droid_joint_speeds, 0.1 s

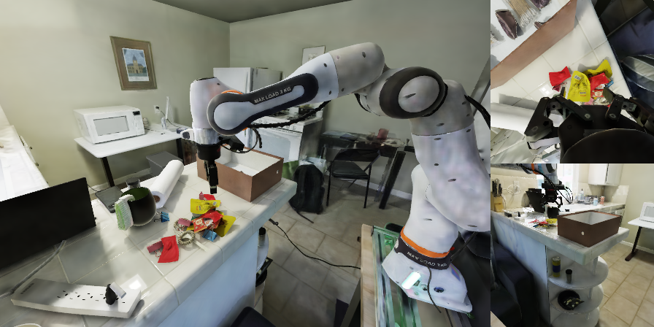R joints 15 27 7 -83 -4 110 -26, 650 235 114, -1 0 -100, -74 68 1, 87. Camera 262 676 471, 45 -79 -42, -86 -51 2

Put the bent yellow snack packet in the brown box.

[-0.02, 0.00, 0.02, 0.00, -0.01, 0.00, 0.01, 0.00]
